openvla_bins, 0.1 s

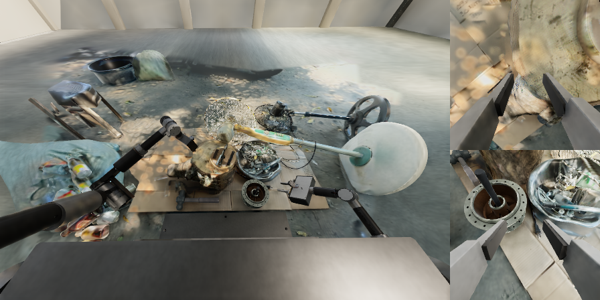R 341 224 766, -57 12 81, 58 -64 50, 45. L -216 -7 831, 17 42 89, 79 48 -38, 36. Base. Camera 953, -1 -62 -79

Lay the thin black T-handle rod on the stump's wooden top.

128 128 128 128 128 128 138 109 129 135 130 135 135 111 128 128 128
